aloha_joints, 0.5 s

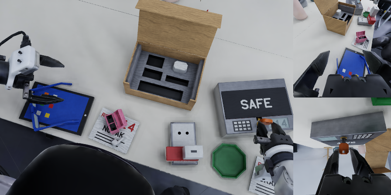R joints 126 -116 -98 -12 -84 6 4, 307 -249 83, 77 18 -62, -21 98 2, 23. L joints -6 62 20 3 -27 19 -83, 240 226 101, 32 -76 -56, -90 -43 8, 82. Camera 96 -36 669, 29 10 -95, 33 -94 0
[-0.098, 1.089, 0.344, 0.051, -0.464, 0.334, -1.454, 1.00, 2.193, -2.023, -1.714, -0.215, -1.470, 0.111, 0.061, 0.28]

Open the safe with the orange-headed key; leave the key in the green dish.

[-0.098, 1.089, 0.344, 0.051, -0.464, 0.334, -1.454, 1.00, 2.216, -2.062, -1.695, -0.184, -1.499, 0.147, 0.063, 0.00]
